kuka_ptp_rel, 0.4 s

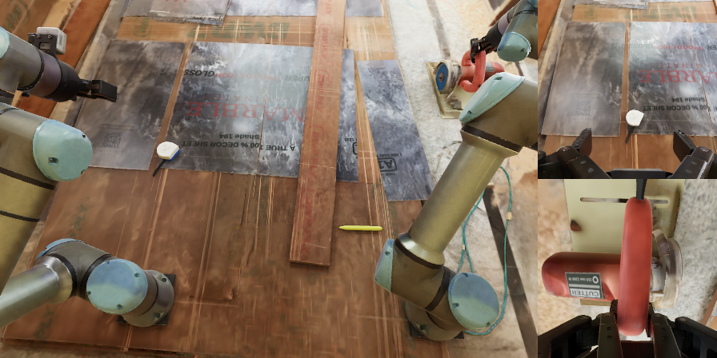R joints 62 -44 58 -125 -81 -29, 847 -654 154, 37 -1 -93, -5 100 -4, 30. L joints 71 -127 112 -103 -81 165, 373 456 424, 48 -1 -88, -2 -100 -1, 88. Camera -120 36 992, 46 3 -88, 4 -100 -1

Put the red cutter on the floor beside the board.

R: PTP_REL {A1 0.07, A2 -0.17, A3 0.50, A4 -0.85, A5 -0.15, A6 0.68}
R: GRIP(69.3)
L: GRIP(87.4)
